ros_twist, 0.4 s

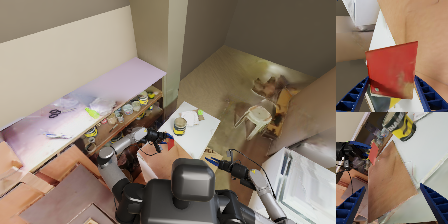R 322 -235 154, 52 77 -38, 36 -60 -72, 98. L 464 61 118, 15 -76 -63, -12 62 -77, 77. Camera -99 68 1169, 63 2 -77, 7 -100 3

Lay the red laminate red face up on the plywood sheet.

right_twist: {linear: {x: 0.073, y: 0.148, z: -0.018}, angular: {x: 0.52, y: 0.25, z: 0.08}}
right_gripper: {position: 0.098}
left_twist: {linear: {x: -0.021, y: -0.078, z: 0.033}, angular: {x: -0.81, y: -0.31, z: -0.19}}
left_gripper: {position: 0.071}
